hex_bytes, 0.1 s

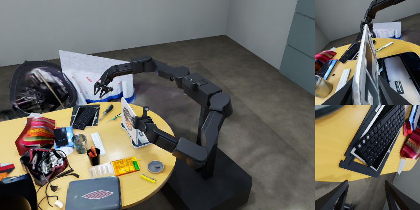R -449 1181 1858, -49 73 -48, -52 -68 -51, 59. L -131 1063 1408, -52 22 83, 83 35 43, 35. Base. Camera 1272, 0 56 83, 100 0 0

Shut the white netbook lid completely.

80080080080080080066283389D7E58377AF8EBA4C800800800
